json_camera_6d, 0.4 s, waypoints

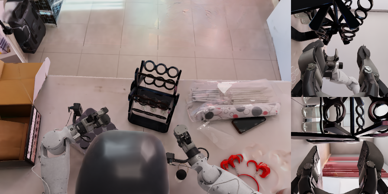R 146 154 1132, -51 -75 43, 4 -52 -86, 71. L -175 75 1087, 80 -48 34, 4 -54 -84, 55. Camera 1241, 2 -49 -87
{"right": {"position": [0.146, 0.154, 1.132], "rotation": [-0.862, 0.416, -0.289, 0.037, -0.517, -0.855], "gripper": 0.071}, "left": {"position": [-0.175, 0.075, 1.087], "rotation": [-0.593, -0.692, 0.412, 0.038, -0.536, -0.844], "gripper": 0.055}}

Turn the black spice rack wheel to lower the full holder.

{"done": true}
